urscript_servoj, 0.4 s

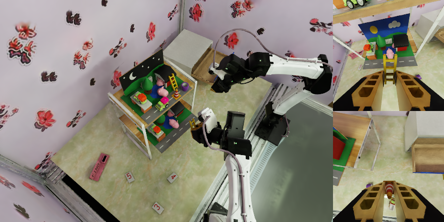R joints 28 75 73 -56 12 19, 304 -185 224, 55 6 -84, 10 -100 -1, 15. L joints -64 73 70 -47 -45 -29, 250 78 268, 83 -7 -55, -19 -97 -16, 21. Camera 119 448 1024, 31 -42 -86, -81 -59 0
servoj([0.4818, 1.3069, 1.2783, -0.9825, 0.2029, 0.3276]) # right
rq_move(214) # right
servoj([-1.1131, 1.2797, 1.2211, -0.8191, -0.7783, -0.5123]) # left
rq_move(197) # left

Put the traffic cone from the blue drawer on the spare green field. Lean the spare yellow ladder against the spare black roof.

servoj([0.4917, 1.3026, 1.2814, -0.9938, 0.2189, 0.3369]) # right
rq_move(254) # right
servoj([-1.1225, 1.4112, 1.0747, -0.2019, -0.8137, -0.4576]) # left
rq_move(229) # left
